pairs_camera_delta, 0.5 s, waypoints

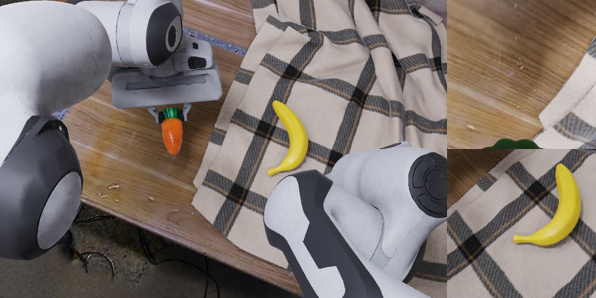R 165 54 796, -21 6 97, 91 -35 22, 78. L -100 -63 939, 5 78 62, 99 -9 4, 30. Camera 991, 0 -37 -93

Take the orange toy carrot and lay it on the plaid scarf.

R: position x=-57 y=-71 z=+66 rotation rx=+11.1 ry=-9.7 rz=-17.6 | L: position x=+97 y=-18 z=+7 rotation rx=+0.0 ry=-13.3 rz=-33.9 grip=-7
